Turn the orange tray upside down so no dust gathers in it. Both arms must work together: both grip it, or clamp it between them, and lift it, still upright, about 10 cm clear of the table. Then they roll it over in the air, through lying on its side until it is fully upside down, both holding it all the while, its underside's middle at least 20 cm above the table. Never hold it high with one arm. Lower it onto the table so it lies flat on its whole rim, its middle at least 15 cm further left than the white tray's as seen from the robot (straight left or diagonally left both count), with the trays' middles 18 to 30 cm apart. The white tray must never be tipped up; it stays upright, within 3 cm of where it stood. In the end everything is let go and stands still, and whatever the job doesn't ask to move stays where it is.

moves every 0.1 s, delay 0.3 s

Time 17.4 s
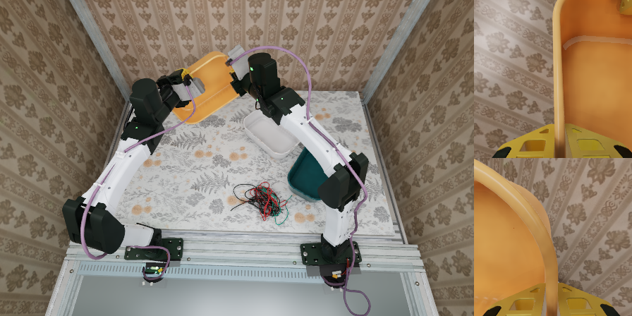C560 R497642413456524587580466550006 L463636402543498590546587480005

R501454520532503514500 L506459504538499516496
R500459519531502515500 L507465503537498517496
R502463516530502515500 L508469500536497518495
R504463512530501515500 L510471497536497518495
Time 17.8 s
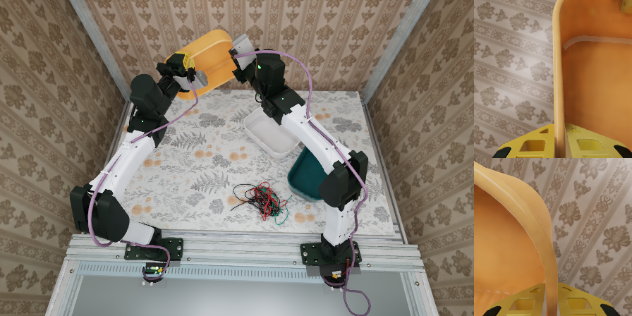C560 R499629418457498590584461538006 L466623406545474585536593509006

R505464508530501515500 L512473493536498518495
R506465506530500515500 L513476491537497518495
R508467503529500515500 L514479488536497518495
R509467499530500515500 L515480486536497518495
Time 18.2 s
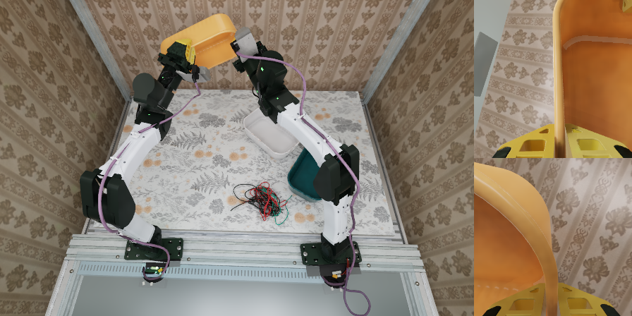C560 R500621423461473588588461527006 L467615409547455576525589537006

R510467495530500515500 L516482483536497518495
R512469492530500515500 L517485481536497517495
R513474490529500514500 L517491481535497517495
R515479489528500514500 L519495482534498517495
